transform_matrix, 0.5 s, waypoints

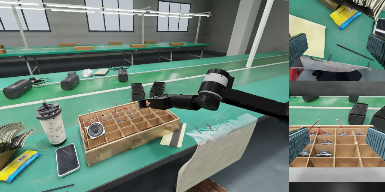R 699 -13 180, 80 45 -40, 49 -87 -1, 82. L 346 495 194, 28 1 -96, 63 -76 18, 84. Base. Camera 97 0 495, 90 0 -43, 0 -100 1
right matrix: 0.351 0.489 0.798 0.699 0.191 -0.872 0.451 -0.013 0.917 -0.006 -0.400 0.180; gripper: 0.082
left matrix: 0.726 0.627 0.283 0.346 0.652 -0.759 0.011 0.495 0.222 0.177 -0.959 0.194; gripper: 0.084
base: 0.000 0.000 0.000

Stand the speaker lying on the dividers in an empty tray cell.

right matrix: 0.351 0.488 0.799 0.688 0.190 -0.873 0.449 -0.076 0.917 -0.005 -0.399 0.250; gripper: 0.084
left matrix: 0.726 0.627 0.282 0.346 0.652 -0.758 0.011 0.495 0.221 0.176 -0.959 0.194
